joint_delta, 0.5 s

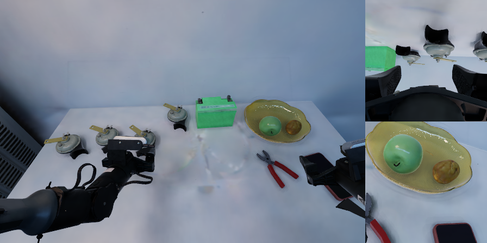R joints -25 48 -7 -61 -18 32, 251 -334 154, 88 -9 -46, 6 -95 32, 91. L joints -35 85 -19 -37 -37 13, 316 169 106, 85 -17 -50, 16 99 -6, 86. Camera 12 24 548, 70 1 -72, -2 -100 -4

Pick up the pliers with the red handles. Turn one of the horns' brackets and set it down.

R438649467359397531499 L474667357462476541499
